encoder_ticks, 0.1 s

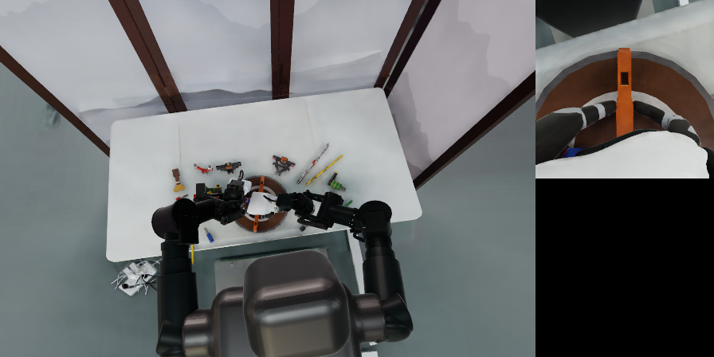R joints 65 -5 0 66 -107 9 8, 354 52 38, -23 7 -97, 22 97 2, 15, tips -29 134 182, -34 166 190, -34 130 137, -57 133 135, -75 133 133. L joints -93 3 39 -70 32 -1 28, 423 89 35, -38 -15 -91, 89 -34 -31, 21, tips 47 130 181, 53 167 189, 48 129 136, 70 130 131, 89 132 128. Camera 40 19 1244, 36 -2 -93, -8 -100 -2
2790,1993,2043,2797,826,2150,2144,15,-29,134,182,-34,166,190,-34,130,137,-57,133,135,-75,133,133,994,2082,2489,1252,2412,2032,2365,21,47,130,181,53,167,189,48,129,136,70,130,131,89,132,128

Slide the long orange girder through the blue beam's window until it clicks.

2792,1997,2043,2787,827,2150,2159,0,-29,134,182,-34,166,190,-34,130,137,-57,133,135,-75,133,133,994,2082,2489,1252,2412,2032,2365,0,47,129,181,53,167,189,48,129,136,69,130,131,89,132,128
